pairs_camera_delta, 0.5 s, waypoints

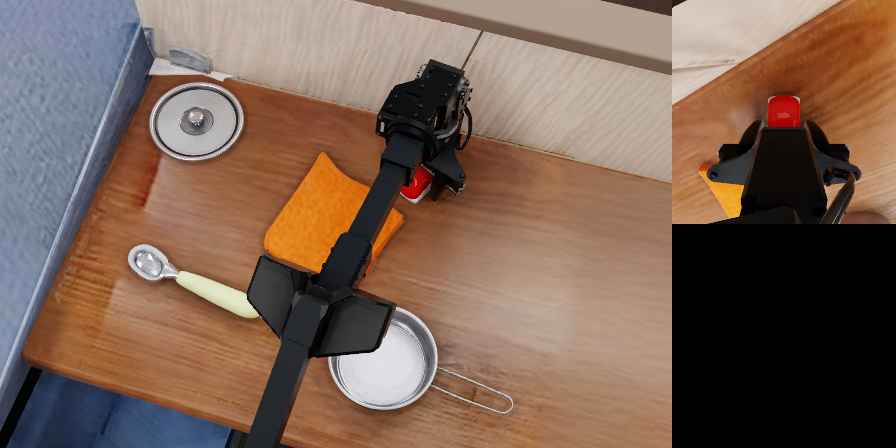R 93 -52 973, -1 46 89, 71 63 -32, 44. Camera 854, 0 -46 -89

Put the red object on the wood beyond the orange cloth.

position x=+0 y=-9 z=-29 rotation rx=+0.0 ry=-0.1 rz=+0.0 grip=+12
